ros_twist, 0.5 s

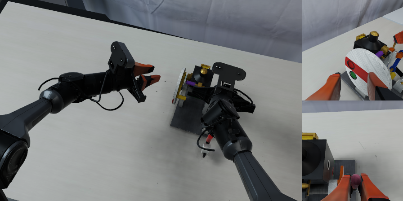R 479 -140 162, 69 -10 -72, -12 -99 1, 11. L 472 68 186, 56 -75 -35, -76 -64 14, 31. Camera 68 -32 895, 41 10 -91, 25 -97 0

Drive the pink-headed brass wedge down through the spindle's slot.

right_twist: {linear: {x: -0.004, y: -0.002, z: -0.006}, angular: {x: 0.00, y: -0.06, z: 0.00}}
right_gripper: {position: 0.000}
left_twist: {linear: {x: 0.000, y: 0.000, z: 0.000}, angular: {x: 0.00, y: 0.00, z: 0.00}}
left_gripper: {position: 0.032}
